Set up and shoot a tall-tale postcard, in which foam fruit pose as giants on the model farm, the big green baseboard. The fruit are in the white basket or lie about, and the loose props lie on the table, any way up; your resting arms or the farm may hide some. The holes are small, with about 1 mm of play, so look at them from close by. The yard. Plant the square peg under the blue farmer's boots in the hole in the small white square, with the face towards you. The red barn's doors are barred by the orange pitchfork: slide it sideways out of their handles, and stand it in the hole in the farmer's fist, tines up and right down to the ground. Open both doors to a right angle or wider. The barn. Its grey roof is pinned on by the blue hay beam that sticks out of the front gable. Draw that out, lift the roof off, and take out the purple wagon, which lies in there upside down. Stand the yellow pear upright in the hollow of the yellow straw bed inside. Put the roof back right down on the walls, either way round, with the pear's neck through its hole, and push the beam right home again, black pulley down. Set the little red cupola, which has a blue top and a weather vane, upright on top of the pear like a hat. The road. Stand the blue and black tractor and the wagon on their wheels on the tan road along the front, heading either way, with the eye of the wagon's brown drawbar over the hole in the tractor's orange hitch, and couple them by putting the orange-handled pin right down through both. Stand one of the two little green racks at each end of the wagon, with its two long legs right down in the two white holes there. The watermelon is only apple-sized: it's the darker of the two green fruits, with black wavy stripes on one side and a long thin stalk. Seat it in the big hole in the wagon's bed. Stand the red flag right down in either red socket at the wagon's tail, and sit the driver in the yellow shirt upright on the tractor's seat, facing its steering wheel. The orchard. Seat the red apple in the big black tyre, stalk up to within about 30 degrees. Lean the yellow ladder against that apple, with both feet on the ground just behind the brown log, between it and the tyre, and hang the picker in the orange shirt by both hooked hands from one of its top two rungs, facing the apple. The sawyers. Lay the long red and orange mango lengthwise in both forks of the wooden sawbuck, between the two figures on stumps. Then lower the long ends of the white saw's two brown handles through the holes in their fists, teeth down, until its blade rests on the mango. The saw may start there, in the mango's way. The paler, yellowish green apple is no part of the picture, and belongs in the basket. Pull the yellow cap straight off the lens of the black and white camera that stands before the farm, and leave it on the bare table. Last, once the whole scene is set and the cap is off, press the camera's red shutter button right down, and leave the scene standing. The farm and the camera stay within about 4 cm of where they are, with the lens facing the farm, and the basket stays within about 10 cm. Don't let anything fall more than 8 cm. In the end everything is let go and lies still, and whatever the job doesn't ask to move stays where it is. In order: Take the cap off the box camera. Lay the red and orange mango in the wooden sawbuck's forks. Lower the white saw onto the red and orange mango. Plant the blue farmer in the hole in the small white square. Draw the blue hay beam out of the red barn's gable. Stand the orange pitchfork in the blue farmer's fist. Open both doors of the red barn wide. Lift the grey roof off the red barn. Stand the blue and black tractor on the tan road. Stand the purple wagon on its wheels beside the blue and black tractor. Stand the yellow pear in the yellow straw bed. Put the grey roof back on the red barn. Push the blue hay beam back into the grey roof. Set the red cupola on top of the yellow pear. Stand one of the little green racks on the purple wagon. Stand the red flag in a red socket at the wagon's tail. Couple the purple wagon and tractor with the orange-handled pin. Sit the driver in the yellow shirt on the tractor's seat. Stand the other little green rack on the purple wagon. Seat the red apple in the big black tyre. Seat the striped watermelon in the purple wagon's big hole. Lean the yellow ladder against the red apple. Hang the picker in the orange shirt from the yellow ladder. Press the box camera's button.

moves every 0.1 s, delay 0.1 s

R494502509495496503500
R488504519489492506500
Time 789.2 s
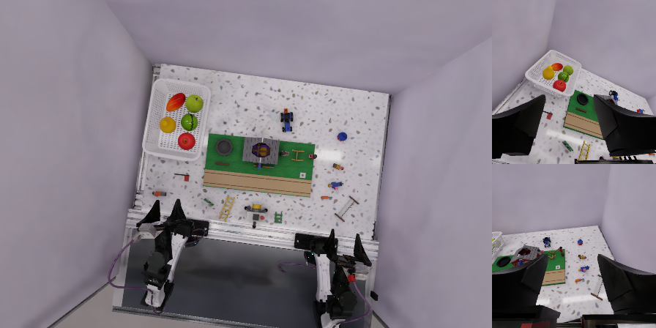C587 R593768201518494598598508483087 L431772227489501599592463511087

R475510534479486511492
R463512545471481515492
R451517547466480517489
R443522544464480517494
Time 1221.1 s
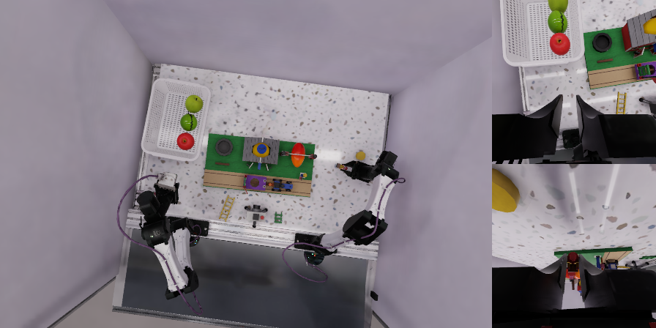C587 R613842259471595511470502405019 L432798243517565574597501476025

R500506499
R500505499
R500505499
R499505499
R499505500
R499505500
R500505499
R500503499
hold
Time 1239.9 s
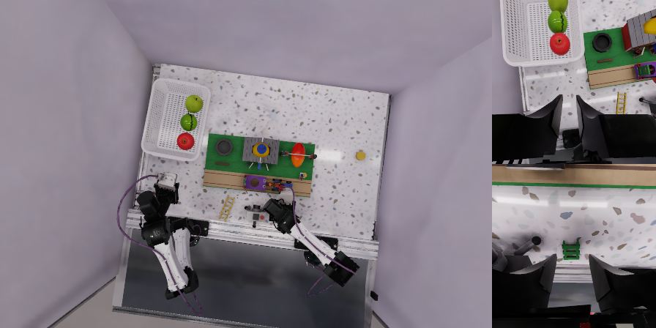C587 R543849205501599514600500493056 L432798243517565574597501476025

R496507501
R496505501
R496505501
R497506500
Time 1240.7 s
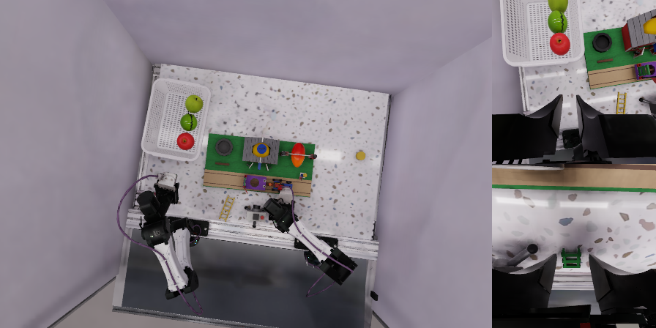C587 R543854205501599514600500493056 L432798243517565574597501476025

R497504500
R497502500
R498500500
R498500500
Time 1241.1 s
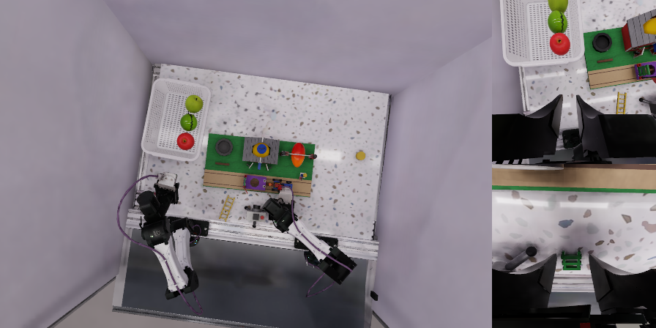C587 R543855205501599514600500493056 L432798243517565574597501476025

R497500500
R498500500
R497500500
R498500500
R498500500
R497500500
R498500500
R498500500
R498500500
R498500500500500501469
R498500500500500501469
R497500500500500501477
R497500500500500502491
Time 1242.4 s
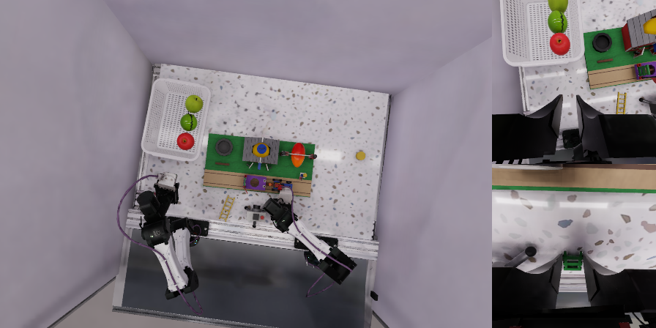C587 R543855205501599514600500493035 L432798243517565574597501476025

R497500500500500501491
R497500500500500501491
R499491500
R500481499
R500473499
R500465500
R499464501
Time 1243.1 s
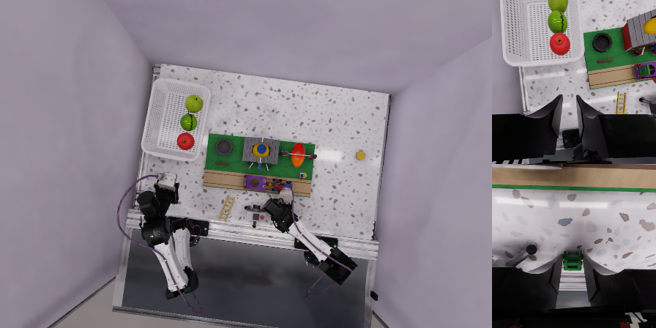C587 R543853205500599515600501493035 L432798243517565574597501476025

R501468499
R504475497
R504479496
R503483497
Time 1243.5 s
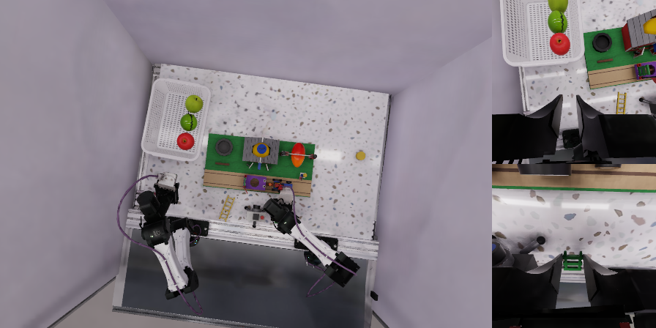C587 R542847206500599516600501493035 L432798243517565574597501476025

R502485498
R501486499
R500487499
R500487500
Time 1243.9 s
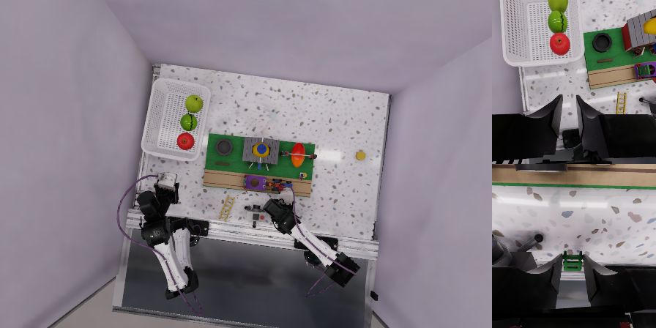C587 R543846205501599514600500493035 L432798243517565574597501476025

R500487500
R499488500
R500493500
R501498499
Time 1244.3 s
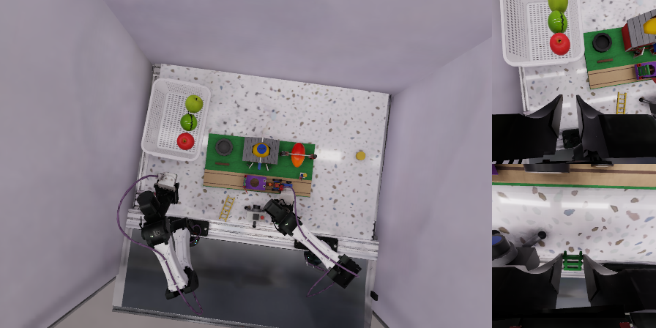C587 R542843205499599515600502493035 L432798243517565574597501476025

R502501499
hold
hold
hold
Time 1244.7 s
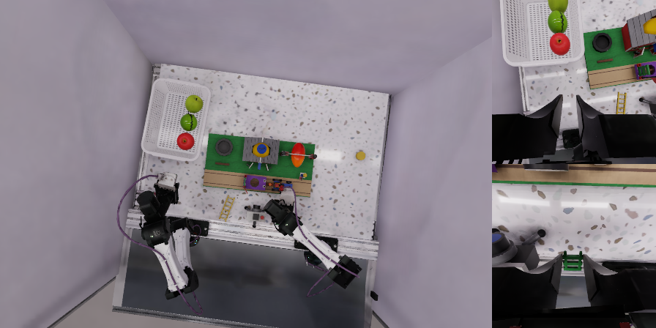C587 R542843205500599515600501493035 L432798243517565574597501476025

hold
R499487501 L510497510502507502510
R499473501 L519495520504515504510
R494456507498507505490 L538490534507525507524
R490446512496514510490 L548484544511531510518
R485457522492524517490 L559479547516533511526
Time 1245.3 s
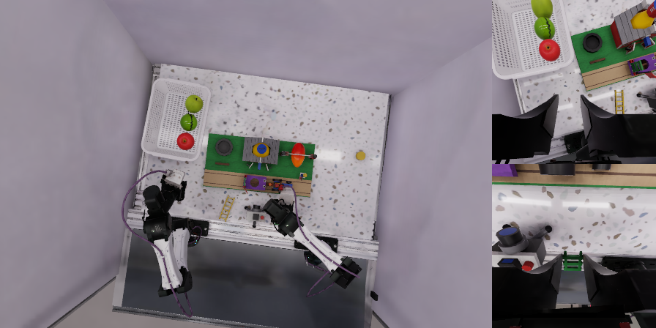C587 R540834207497599515600504491035 L440799248529565570591502459046

R482471530488531522490 L563474546520533511515
R481482538485534527490 L567474539522531509510
R478485545484535530490 L571474533522530507500
R478478556488535534490 L574475525522528505500
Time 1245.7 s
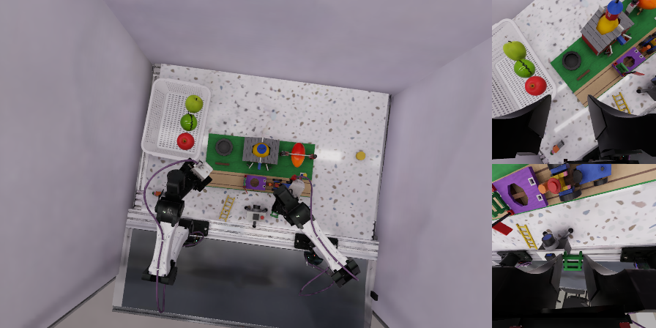C587 R537824217481598510589521460035 L462798259550563560569513429066

R479470565491535536490 L576474519522527504500
R487463572493534538490 L577475512522526502500
R495460576494533539490 L578476507521525501500
R504459571495529538490 L578478499521524499500
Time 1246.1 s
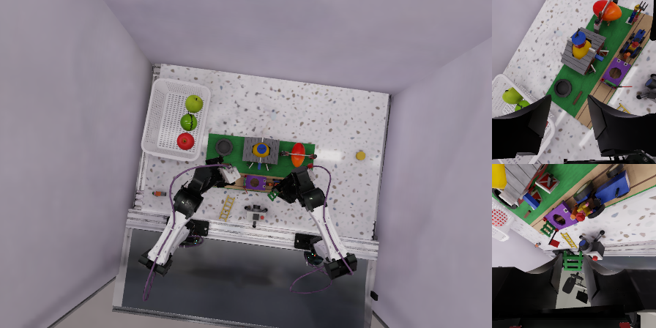C587 R535817236457589513558538428035 L487797261565558549542526413066

R510459565496526536490 L578478493520524498500
R510463553498519531490 L571478488519521497500
R510467544500515527490 L566478487518519496500
R504482529501508519490 L553480491515514495500
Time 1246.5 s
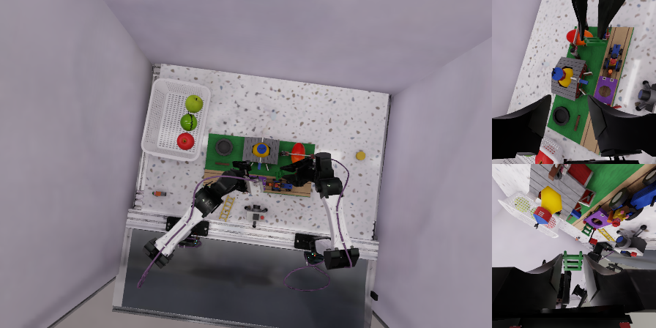C587 R541808255438575525521546414035 L511797256576554536517537408066

R500495519501504514490 L545482496513510495500
R496503511502501509490 L533485504511505495500
R495508507501500507490 L526487510509501496500
R496509504500499505490 L519487512508499496500
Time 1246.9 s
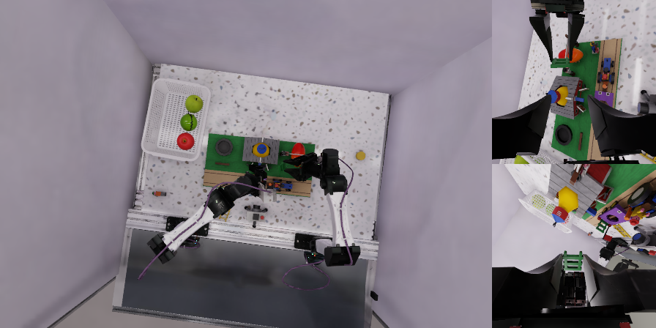C587 R542805261432567529511549413035 L524797252581551529506542410066

R497507503500499504490 L515486512507499496500
R497505503500499504490 L510484510506499496500
R497505502500499504490 L507482508506499496500
R497505502500499504490 L506482506506499496500
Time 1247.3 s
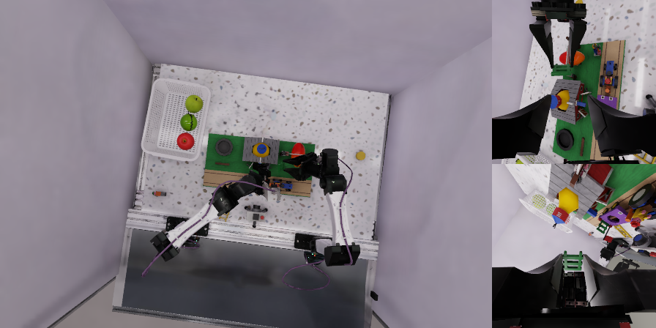C587 R542805261432567530510549413035 L527799254581551530506544410066

R498506502500499503490 L505483506505499496500
R498505501 L505484505505500496500
R499503501 L505484505505500497500
L504485505505500497500
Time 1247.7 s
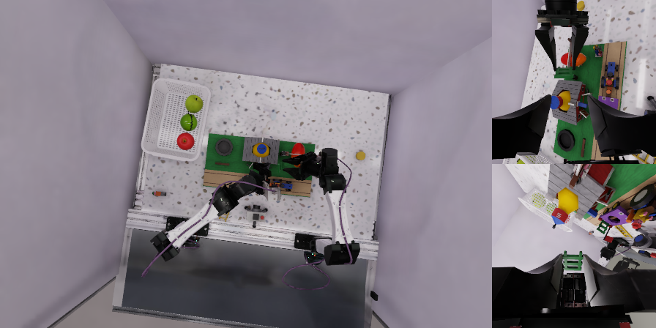C587 R541807261430565529510549413035 L527797254581549531507545411066

L503489503503500498500
L502496502
hold
hold
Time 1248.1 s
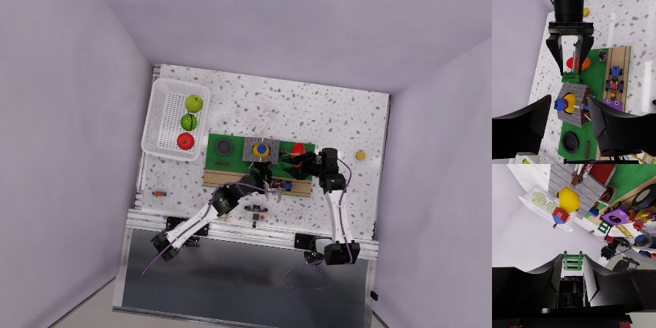C587 R541807262429564529509550414035 L528794255582546533508548413066

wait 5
L506505501500500499500
L512509503
L512510503
L513510505
L511507505
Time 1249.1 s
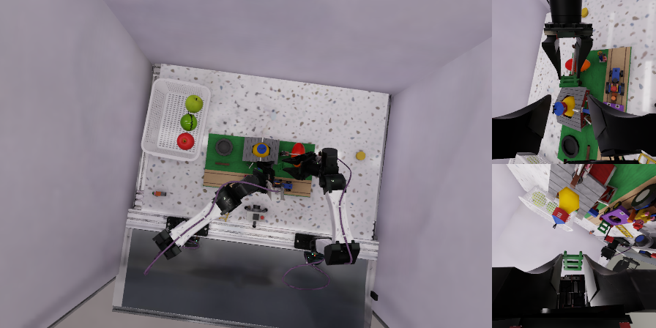C587 R541807262429564529509550414035 L531796256582547532507548412066

L510503505
L510502505
L509500505
L509499505501499497500
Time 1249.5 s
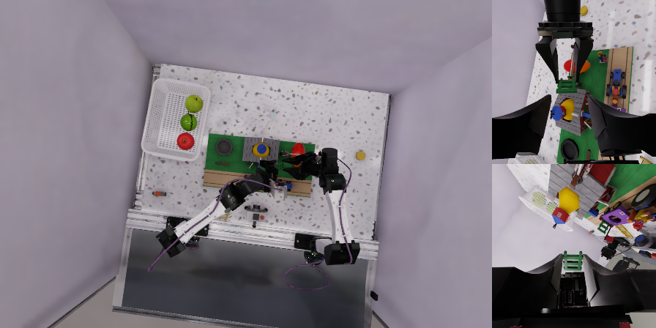C587 R541807262429564529509550414035 L534799257582547532507548412066

L507499503
L508500503
L508500503
L506501503
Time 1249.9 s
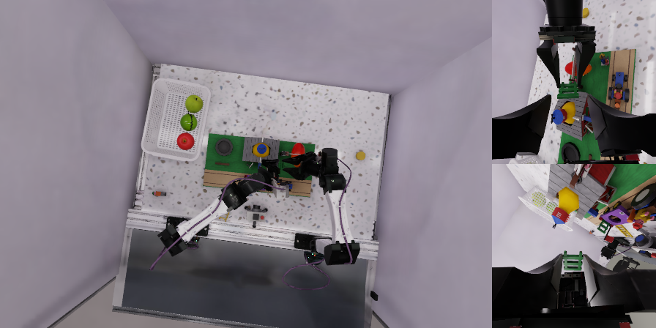C587 R541807262429564529509549414035 L536800258583546532507549413066

L504500502
L502498501
L501497501
L501497501
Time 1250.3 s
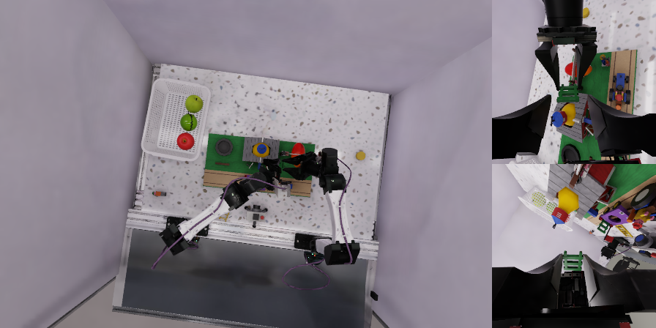C587 R541807262429564529509549413035 L537800259583546533507549413066

L501497501
L501498501
L500498500
hold
hold
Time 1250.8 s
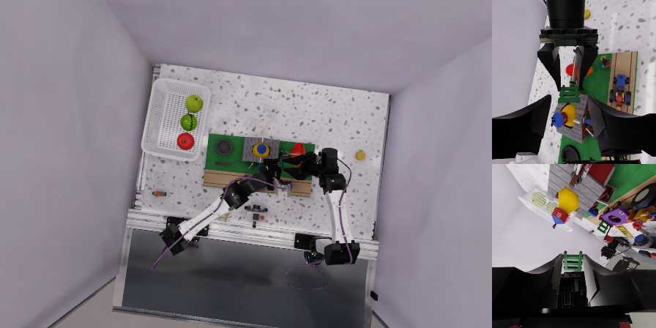C587 R541807262429564529509549413035 L537800259583545533508549413066

L500500500500499500460
L500500500500500500460
L500499500500500500470
L500499500500500500491
